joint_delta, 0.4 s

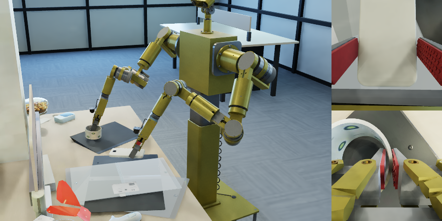R joints -45 102 -150 69 11 -103 -102, 589 -190 60, 32 -19 -93, -37 -93 7, 7. L joints -123 -66 138 -115 -32 88 -24, 548 261 104, 40 -28 -87, -57 -82 0, 74. Torso joints 173. Base. Camera 1153 1706 872, -44 -83 -34, -88 47 0

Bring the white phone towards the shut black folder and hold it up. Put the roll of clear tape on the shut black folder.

R492502495496496507501516 L478472528513467488562485 B500500500
